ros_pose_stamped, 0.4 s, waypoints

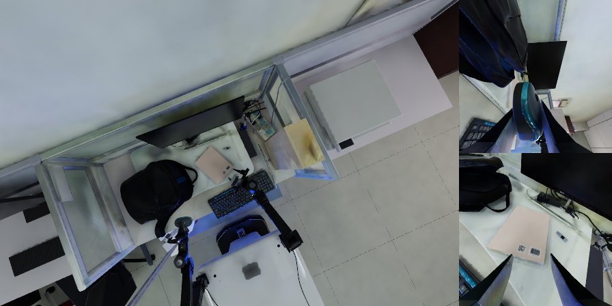R 537 -167 155, 78 44 -45, 57 -79 23, 62. L 412 214 220, 94 -34 0, 0 1 100, 36. Camera 565 -160 1339, 8 -4 -100, -43 -90 0
right_pose: {position: {x: 0.5370, y: -0.1674, z: 0.1553}, orientation: {x: -0.789, y: -0.319, z: -0.521, w: 0.066}}
right_gripper: {position: 0.0615}
left_pose: {position: {x: 0.4119, y: 0.2143, z: 0.2199}, orientation: {x: 0.578, y: 0.406, z: 0.404, w: 0.581}}
left_gripper: {position: 0.0365}

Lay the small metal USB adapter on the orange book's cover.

right_pose: {position: {x: 0.6768, y: -0.2374, z: 0.1090}, orientation: {x: -0.808, y: -0.275, z: -0.496, w: 0.162}}
right_gripper: {position: 0.0628}
left_pose: {position: {x: 0.4119, y: 0.2140, z: 0.2201}, orientation: {x: 0.578, y: 0.406, z: 0.403, w: 0.582}}
left_gripper: {position: 0.0153}
